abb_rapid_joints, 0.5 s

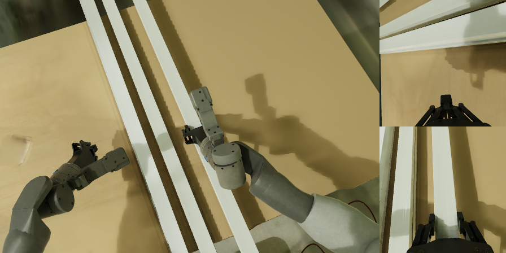R joints 25 16 -41 -88 64 40 -54, 558 -108 74, 70 -1 -71, -1 -100 0, 36. L joints -65 43 93 -76 -15 14 -18, 600 157 74, 60 -38 -70, -77 -7 -63, 0. Camera 187 58 1008, 37 -15 -92, -38 -93 0
T_ROB_R: MoveAbsJ [24.9,16.0,-40.7,-87.5,64.1,40.0,-53.9], vmax, fine, tool0;
T_ROB_R: g_MoveTo 35.9;
T_ROB_L: MoveAbsJ [-65.0,43.0,92.5,-76.0,-15.1,14.1,-17.7], vmax, fine, tool0;
T_ROB_L: g_MoveTo 0.0;

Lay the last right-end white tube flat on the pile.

T_ROB_R: MoveAbsJ [27.5,8.1,-43.4,-81.8,61.8,38.1,-57.1], vmax, fine, tool0;
T_ROB_R: g_MoveTo 0.0;
T_ROB_L: MoveAbsJ [-65.0,42.9,92.5,-76.0,-15.1,14.1,-17.7], vmax, fine, tool0;
